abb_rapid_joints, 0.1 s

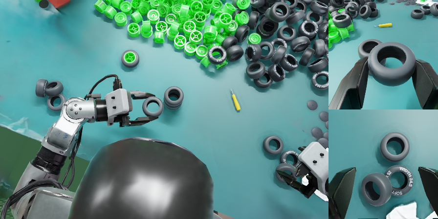R joints 18 -56 -23 -8 13 14 70, 168 -290 70, 33 44 -83, 79 -61 -1, 71. L joints -7 37 -6 -17 -18 12 -58, 228 56 95, 30 -91 -30, -95 -31 -2, 46. Camera 96 2 722, 21 4 -98, 19 -98 0
T_ROB_R: MoveAbsJ [17.9,-55.9,-23.3,-8.3,13.0,13.7,69.7], vmax, fine, tool0;
T_ROB_R: g_MoveTo 71.2;
T_ROB_L: MoveAbsJ [-6.6,37.1,-5.7,-17.3,-18.0,11.9,-57.8], vmax, fine, tool0;
T_ROB_L: g_MoveTo 45.7;

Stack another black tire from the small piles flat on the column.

T_ROB_R: MoveAbsJ [18.0,-56.1,-23.3,-7.9,12.8,13.8,69.9], vmax, fine, tool0;
T_ROB_R: g_MoveTo 71.5;
T_ROB_L: MoveAbsJ [-6.8,37.0,-5.9,-17.4,-18.1,11.6,-57.7], vmax, fine, tool0;
T_ROB_L: g_MoveTo 35.4;
